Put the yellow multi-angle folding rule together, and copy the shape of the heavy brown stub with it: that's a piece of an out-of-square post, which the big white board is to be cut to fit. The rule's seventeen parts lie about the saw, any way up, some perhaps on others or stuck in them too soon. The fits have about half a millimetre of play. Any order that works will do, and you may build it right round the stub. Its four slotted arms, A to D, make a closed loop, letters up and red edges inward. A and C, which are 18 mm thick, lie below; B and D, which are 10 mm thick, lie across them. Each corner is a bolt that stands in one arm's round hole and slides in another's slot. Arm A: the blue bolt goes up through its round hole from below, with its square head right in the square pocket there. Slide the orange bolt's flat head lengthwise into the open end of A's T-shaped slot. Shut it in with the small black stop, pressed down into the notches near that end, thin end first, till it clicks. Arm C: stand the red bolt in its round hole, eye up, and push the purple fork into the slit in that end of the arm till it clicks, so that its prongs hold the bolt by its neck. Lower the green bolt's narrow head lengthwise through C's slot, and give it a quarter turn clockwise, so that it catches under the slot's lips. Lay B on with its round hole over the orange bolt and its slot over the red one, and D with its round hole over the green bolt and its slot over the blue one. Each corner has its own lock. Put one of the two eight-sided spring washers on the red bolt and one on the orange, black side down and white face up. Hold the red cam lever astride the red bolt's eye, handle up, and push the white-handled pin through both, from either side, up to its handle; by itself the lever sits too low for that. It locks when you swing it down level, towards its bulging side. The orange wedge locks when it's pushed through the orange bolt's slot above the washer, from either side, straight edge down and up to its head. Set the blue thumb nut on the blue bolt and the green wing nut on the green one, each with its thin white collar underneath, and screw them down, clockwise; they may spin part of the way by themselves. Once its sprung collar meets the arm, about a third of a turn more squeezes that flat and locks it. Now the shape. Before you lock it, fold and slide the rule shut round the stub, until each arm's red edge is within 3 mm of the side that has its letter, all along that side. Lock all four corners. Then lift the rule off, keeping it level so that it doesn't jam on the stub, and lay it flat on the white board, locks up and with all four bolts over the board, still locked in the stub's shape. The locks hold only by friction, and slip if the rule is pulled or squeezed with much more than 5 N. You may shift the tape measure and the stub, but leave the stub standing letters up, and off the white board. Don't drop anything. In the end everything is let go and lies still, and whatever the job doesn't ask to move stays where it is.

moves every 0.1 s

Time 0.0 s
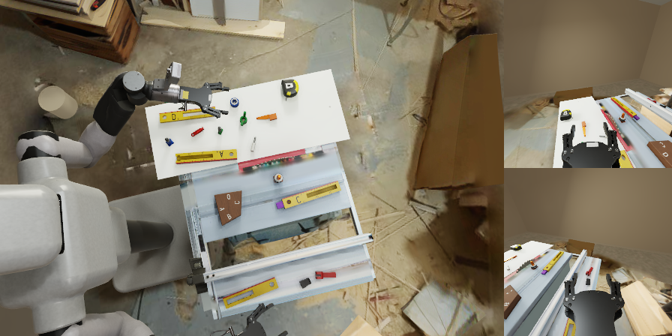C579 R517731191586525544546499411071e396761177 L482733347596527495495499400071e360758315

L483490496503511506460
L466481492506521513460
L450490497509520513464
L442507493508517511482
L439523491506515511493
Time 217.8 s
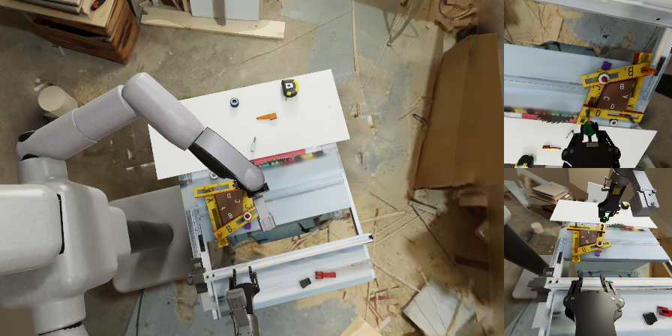C579 R491759219490561579598493518041e431694129 L495766290493598516407499463026e437674324

L501509500e502497494
L502502504
L502499502
hold
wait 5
L501504499
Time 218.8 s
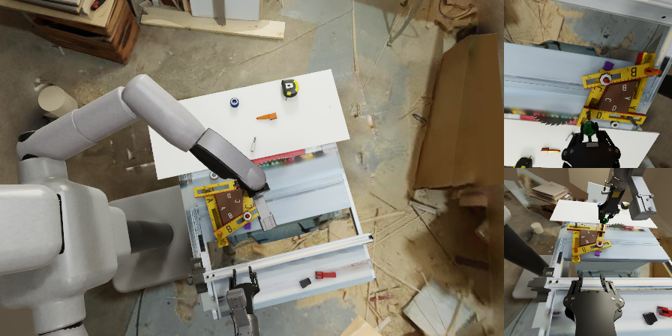C579 R491759219490561579598493518041e431694129 L496768291493598517407500462026e438673322

L502508499
L500512499
L499513500
L499512500e502500496
L499510499e502498495
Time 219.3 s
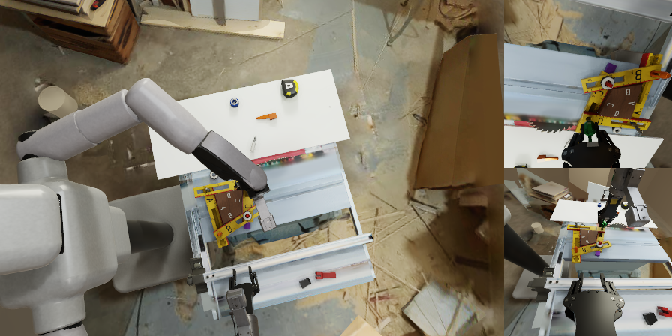C579 R491759219490561579598493518041e431694129 L496773290493598516407499462026e439676321

L501507502
L501507501
L500509500
L499509500
L499506500
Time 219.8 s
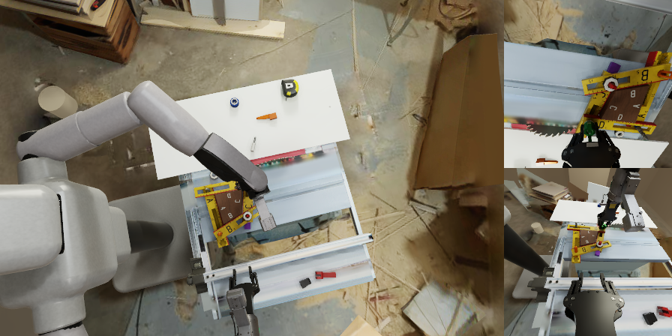C579 R491759219490561579598493518041e431694129 L496776290493598517407500462026e439677320

L499503500
hold
Le500497498
Le500497498
hold
hold
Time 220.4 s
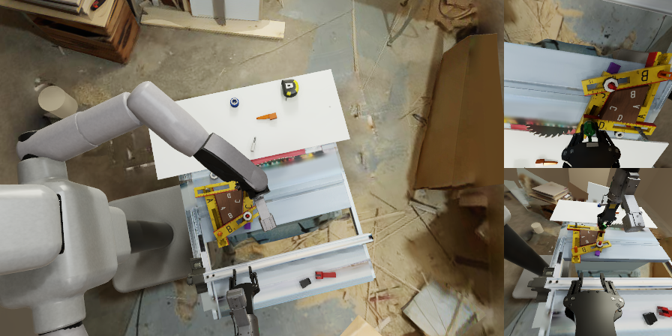C579 R491759219490561579598493518041e431694129 L496776290493598516407500462026e439676320

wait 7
L499502500500507500506
L499502500500515500500
L498502500500524500500
L498502500500529500500
L497503500500530501500
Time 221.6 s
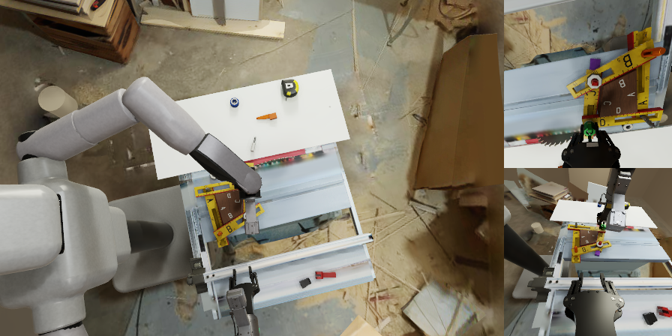C579 R491759219490561579598493518041e431694129 L497776290500598517400501498026e438672321

L497502500500530501500e496499511
L497502500500530500500e495501513
L497503499499529501500
L497502499500530501500
L497502500500530500500
